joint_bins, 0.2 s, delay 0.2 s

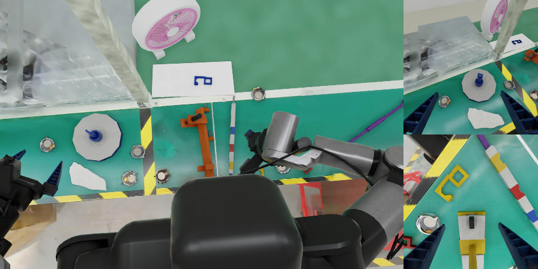R joints -36 -60 61 -121 130 -80 24, 247 -202 49, 0 -1 -100, 71 70 0, 88. L joints 30 26 55 -123 -86 -77 -39, 248 418 250, 77 -30 -56, -37 -93 0, 101. Camera 129 3 1147, 17 -1 -99, -8 -100 0

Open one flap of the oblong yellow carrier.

118 127 146 135 128 141 134 166 128 128 128 128 128 128 128 255
